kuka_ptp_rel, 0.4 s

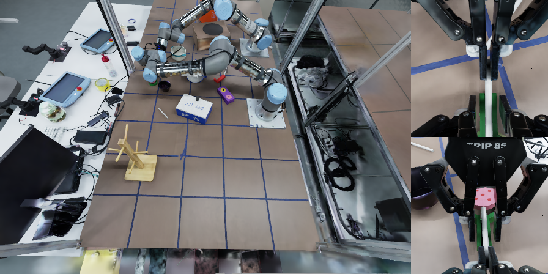R joints 95 -33 66 -146 -45 -63, 813 22 42, 18 73 -66, 97 -24 0, 7. L joints -95 -154 -39 -82 64 101, 823 65 31, -10 -42 -90, -97 24 0, 30. Camera 467 1124 1014, -4 -47 -88, -100 -2 5

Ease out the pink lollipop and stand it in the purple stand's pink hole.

R: PTP_REL {A1 0.02, A2 0.82, A3 -0.12, A4 -1.90, A5 1.37, A6 0.79}
R: GRIP(0.0)
L: PTP_REL {A1 3.49, A2 -2.17, A3 2.17, A4 -6.86, A5 -12.31, A6 6.71}
L: GRIP(30.2)
